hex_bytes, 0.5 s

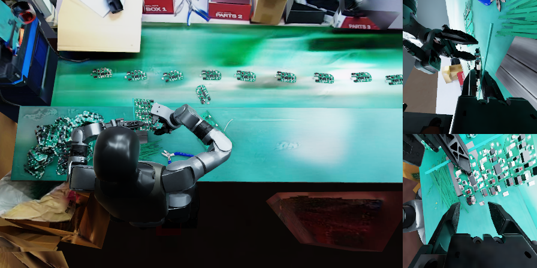R -165 1300 435, -65 76 -2, 25 24 94, 50. L -227 1287 439, 89 37 28, -35 93 -9, 7. Camera 1360, 0 95 30, 100 0 0

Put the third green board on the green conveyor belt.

7E280385B800800800616800800800800800800FFF
